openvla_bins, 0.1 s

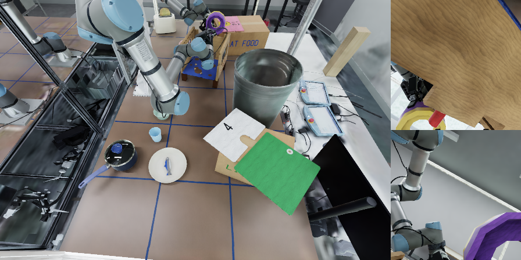R 82 -696 1190, 3 -93 37, 86 -17 -49, 9. L 139 -823 1409, 12 80 -59, 80 28 54, 50. Camera 991, 0 -57 -82

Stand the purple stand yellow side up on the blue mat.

128 128 128 128 128 128 1 128 126 117 129 149 115 145
